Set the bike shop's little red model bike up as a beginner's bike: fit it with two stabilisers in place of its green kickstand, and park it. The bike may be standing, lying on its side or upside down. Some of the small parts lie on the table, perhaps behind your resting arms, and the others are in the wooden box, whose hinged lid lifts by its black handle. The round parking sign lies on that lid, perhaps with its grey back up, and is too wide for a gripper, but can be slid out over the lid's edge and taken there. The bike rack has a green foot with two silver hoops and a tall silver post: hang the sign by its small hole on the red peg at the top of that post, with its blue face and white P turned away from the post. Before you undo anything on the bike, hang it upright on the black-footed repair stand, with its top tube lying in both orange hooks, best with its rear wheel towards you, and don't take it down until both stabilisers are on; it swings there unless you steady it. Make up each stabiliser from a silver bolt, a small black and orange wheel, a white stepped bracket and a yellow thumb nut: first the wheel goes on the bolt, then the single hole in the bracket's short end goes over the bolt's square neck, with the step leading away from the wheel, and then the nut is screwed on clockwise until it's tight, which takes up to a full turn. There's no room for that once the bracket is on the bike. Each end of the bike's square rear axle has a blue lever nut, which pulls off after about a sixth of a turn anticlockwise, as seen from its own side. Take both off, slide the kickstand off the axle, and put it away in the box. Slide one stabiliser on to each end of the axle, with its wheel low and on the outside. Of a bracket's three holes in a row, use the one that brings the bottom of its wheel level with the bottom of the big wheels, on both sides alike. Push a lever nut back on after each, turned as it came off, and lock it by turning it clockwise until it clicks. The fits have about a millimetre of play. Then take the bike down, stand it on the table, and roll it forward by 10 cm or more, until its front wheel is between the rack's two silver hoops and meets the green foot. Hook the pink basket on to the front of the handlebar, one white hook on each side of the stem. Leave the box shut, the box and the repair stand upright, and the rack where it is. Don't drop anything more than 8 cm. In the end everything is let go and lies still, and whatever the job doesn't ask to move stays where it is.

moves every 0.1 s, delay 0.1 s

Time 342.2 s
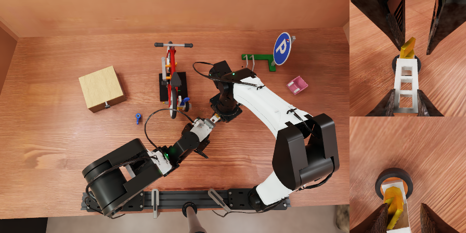C572 R544681313503600496572495431032 L531682305564541565572499430022

R495485512503419504500
R495486513504419504500
R495487513504419504500
R495487513504419504500
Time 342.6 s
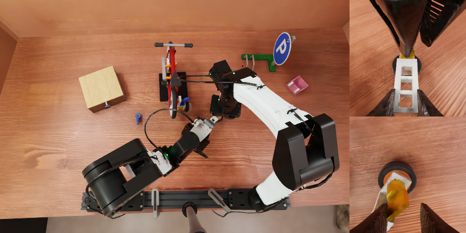C572 R544681313503600496599497490032 L531682305564541565572500430022

R496489509502418504500
R496491507502418504500
R496491508502418504500
R496491508502419504500
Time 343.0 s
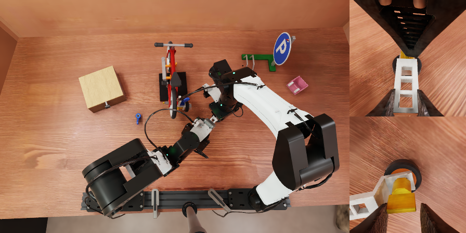C572 R544681314503600496572500569032 L531682305564541565572500430022

R495491509503427504500
R495491510503435504500
R495491510504455504500
R495491510504472504500
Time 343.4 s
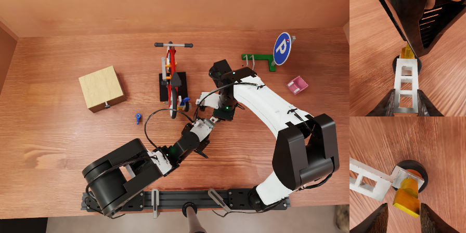C572 R544681314503600496523503597032 L531682305564541565572500430022

R495491509504485504500
R496491508503492503500
R496491508503495503500
R496491508503496503500
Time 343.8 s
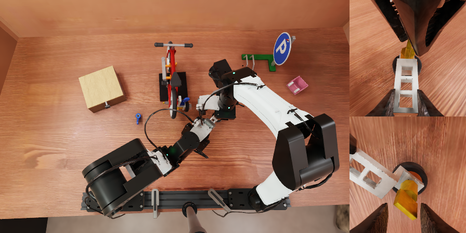C572 R543681314503600497507503600032 L531682305564541566572500430022

R496491508503498503500
R496491507503499503500
R497493505502500503500
R498495503
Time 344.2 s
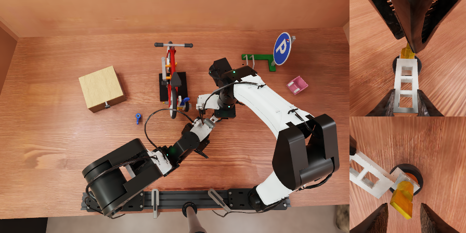C572 R542679315501600498504502600032 L531682305564541566572500431022

R498495502
R500496501
R500497501
R501498500
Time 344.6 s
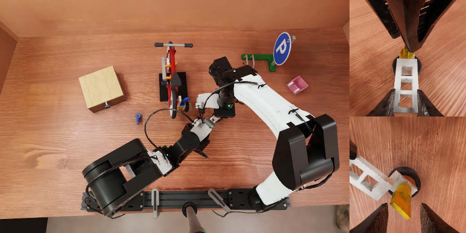C572 R542679316500600499504501600032 L531682305564541566572500431022

R501498500
R501498500
hold
hold
hold
